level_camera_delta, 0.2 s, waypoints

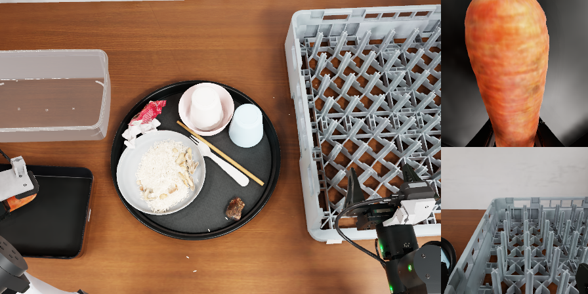R 274 706 226, -9 6 99, 100 4 9, 94. L -437 851 194, -1 100 -2, 56 -1 -83, 24. Camera 888, 0 93 36, 100 0 0

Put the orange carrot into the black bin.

R500500500 L499510497500499500496
